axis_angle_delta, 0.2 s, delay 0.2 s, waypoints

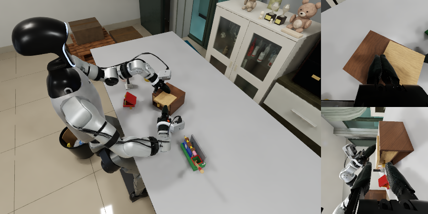R 337 -80 89, 54 84 0, 0 0 -100, 28. L 410 17 101, 58 -42 -70, -61 -79 -3, 0. Camera 63 -555 719, 31 59 -74, 89 -46 0

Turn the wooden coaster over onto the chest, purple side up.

right position: 0.8 0.9 -0.2; rotation: -0.27 0.91 0.32 0.6; gripper: 2.9
left position: -0.3 -0.1 -0.5; rotation: -0.20 0.92 -0.33 1.4
